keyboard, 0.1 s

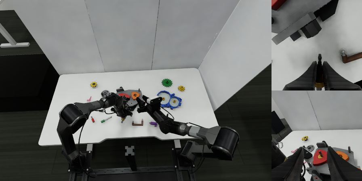R 14 721 428, -57 15 80, 80 33 51, 36. L -101 910 402, 12 99 -2, 94 -12 -33, 9. Camera 970, -2 83 56, 100 2 0

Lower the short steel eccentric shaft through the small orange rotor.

R> a3 r7 s2 j3 x10 L> d5 r11 w5 k1 q6 l3 x9
